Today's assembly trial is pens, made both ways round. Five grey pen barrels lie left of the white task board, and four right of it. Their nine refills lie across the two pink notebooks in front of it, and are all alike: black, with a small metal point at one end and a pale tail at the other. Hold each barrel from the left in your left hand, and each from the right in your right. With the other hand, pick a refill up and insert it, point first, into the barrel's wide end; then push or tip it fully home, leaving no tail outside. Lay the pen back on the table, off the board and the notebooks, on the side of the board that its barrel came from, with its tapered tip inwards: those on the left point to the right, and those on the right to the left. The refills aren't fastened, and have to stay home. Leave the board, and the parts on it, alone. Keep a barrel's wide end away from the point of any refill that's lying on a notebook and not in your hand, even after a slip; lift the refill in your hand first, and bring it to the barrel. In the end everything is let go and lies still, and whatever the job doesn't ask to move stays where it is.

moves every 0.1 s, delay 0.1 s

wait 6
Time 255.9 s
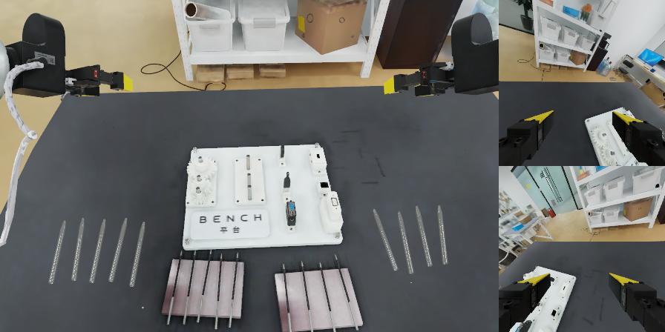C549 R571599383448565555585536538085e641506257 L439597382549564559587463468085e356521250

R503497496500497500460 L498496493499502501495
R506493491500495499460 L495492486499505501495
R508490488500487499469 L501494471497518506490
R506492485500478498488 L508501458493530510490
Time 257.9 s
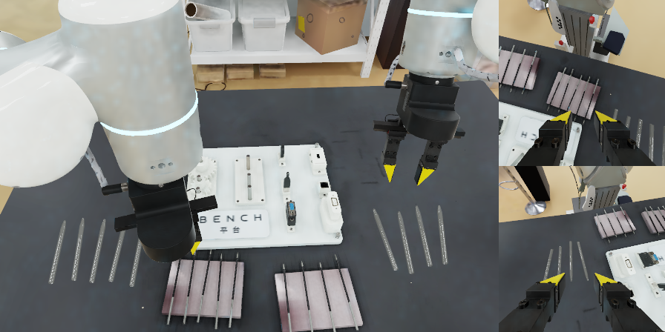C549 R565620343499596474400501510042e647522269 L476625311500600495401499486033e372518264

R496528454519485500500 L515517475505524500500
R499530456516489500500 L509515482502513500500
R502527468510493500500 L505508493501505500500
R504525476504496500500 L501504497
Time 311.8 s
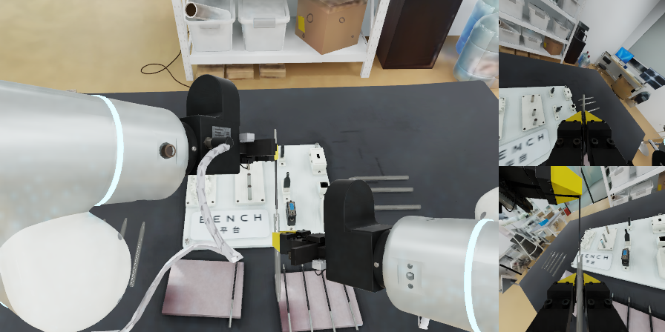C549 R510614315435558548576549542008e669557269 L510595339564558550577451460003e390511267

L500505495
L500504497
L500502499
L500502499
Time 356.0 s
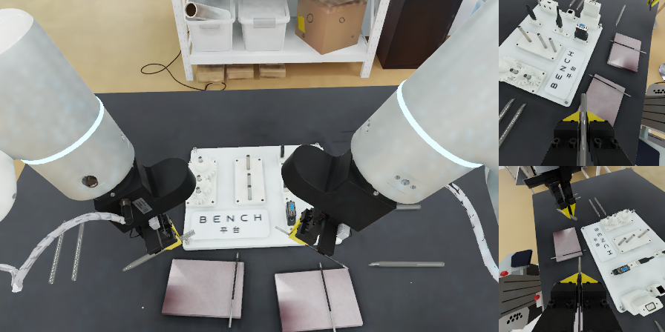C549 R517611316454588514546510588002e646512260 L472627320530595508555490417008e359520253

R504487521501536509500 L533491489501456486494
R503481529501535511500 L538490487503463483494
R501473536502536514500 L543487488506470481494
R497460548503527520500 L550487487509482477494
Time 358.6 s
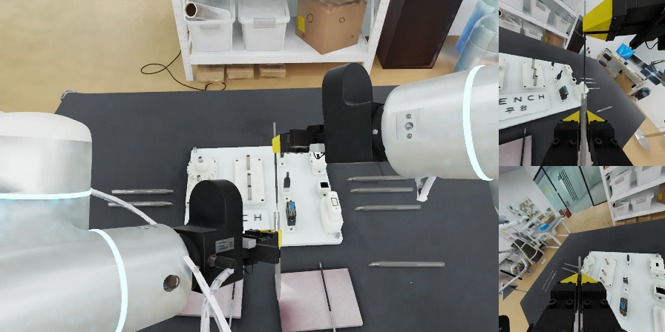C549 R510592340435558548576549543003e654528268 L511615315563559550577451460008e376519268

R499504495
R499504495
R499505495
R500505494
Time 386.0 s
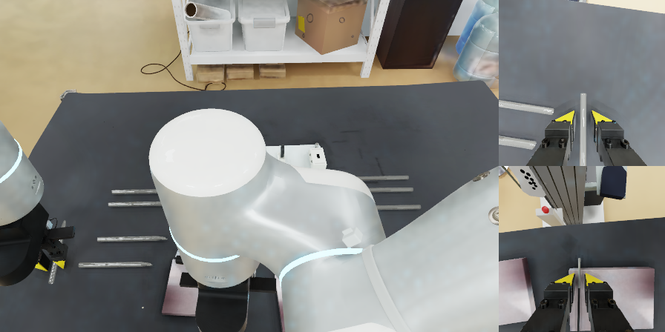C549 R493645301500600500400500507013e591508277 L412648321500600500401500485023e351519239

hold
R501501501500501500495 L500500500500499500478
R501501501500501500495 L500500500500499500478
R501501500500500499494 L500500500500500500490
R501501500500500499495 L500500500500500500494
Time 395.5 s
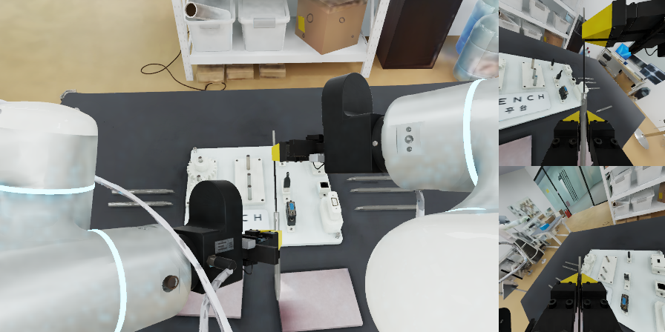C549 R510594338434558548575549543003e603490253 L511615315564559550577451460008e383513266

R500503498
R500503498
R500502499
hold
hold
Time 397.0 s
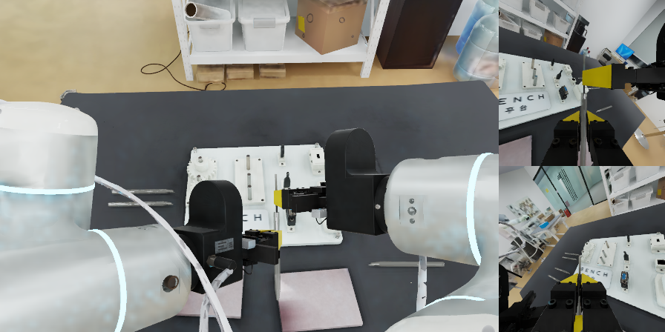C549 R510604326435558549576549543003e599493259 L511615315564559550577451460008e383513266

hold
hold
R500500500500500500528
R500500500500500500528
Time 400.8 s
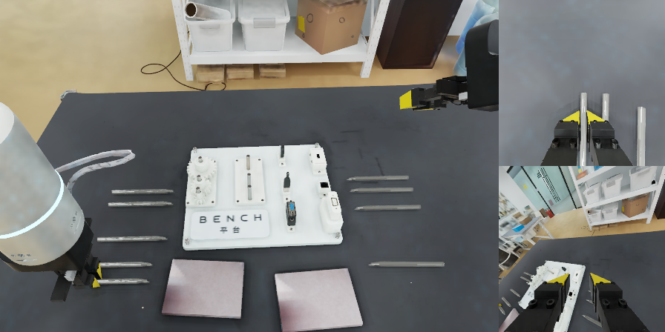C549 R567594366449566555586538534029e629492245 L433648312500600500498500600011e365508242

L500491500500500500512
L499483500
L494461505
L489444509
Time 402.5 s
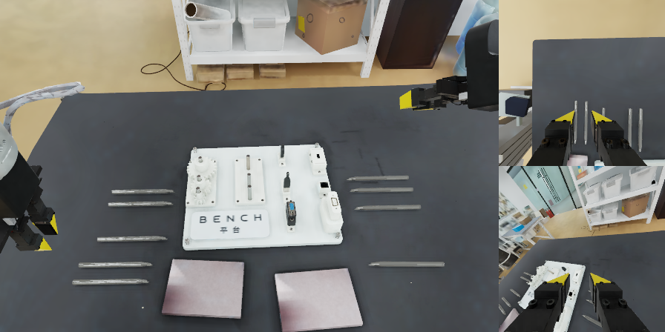C549 R567594366449566555586538534029e629492245 L423620317500600500498500600023e360503220

hold
hold
hold
hold
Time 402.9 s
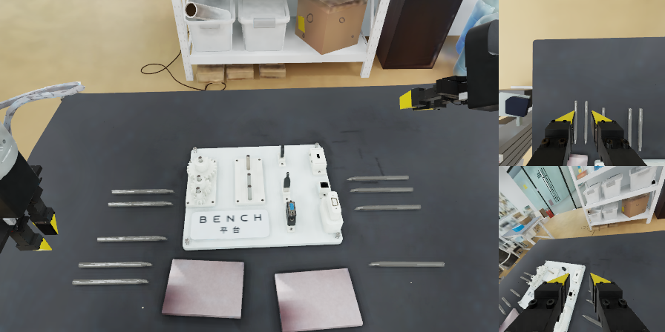C549 R567594366449566555586538534029e629492245 L423620317500600500498500600023e360503220

hold
hold
hold
hold
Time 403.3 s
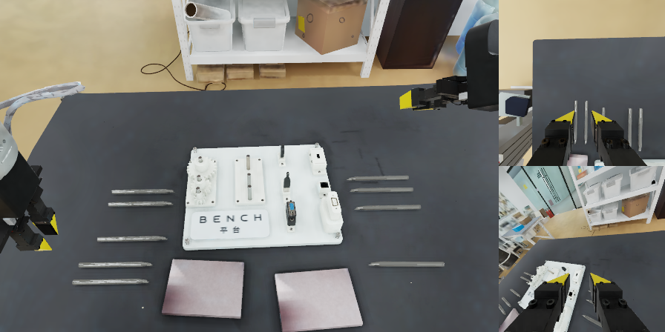C549 R567594366449566555586538534029e629492245 L423620317500600500498500600023e360503220

hold
hold
hold
hold
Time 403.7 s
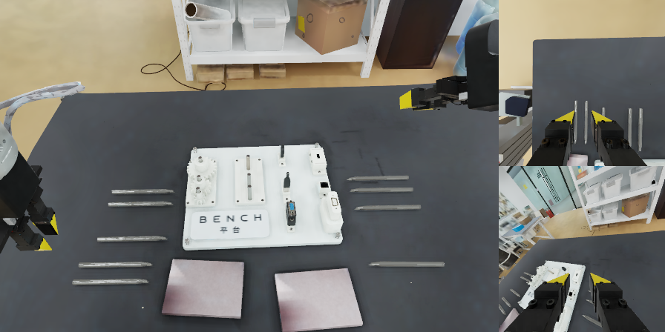C549 R567594366449566555586538534029e629492245 L423620317500600500498500600023e360503220

done
